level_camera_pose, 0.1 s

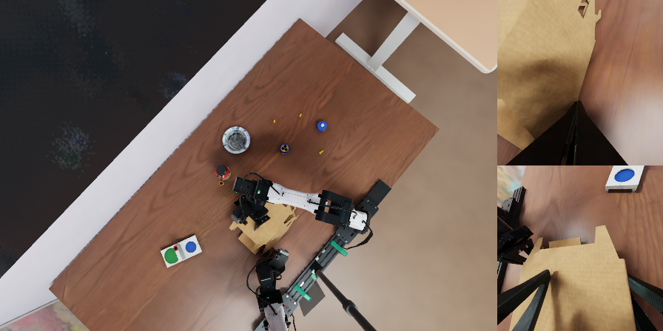R -13 1262 -47, -28 72 -63, -70 29 65, 91. L 86 1331 -174, 15 73 67, 87 23 -44, 0. Camera 1345, -1 99 13, 100 1 0
R497816238472572437430529565091 L521833207515573567587523456000

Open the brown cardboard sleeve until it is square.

R500813236471572437431530565091
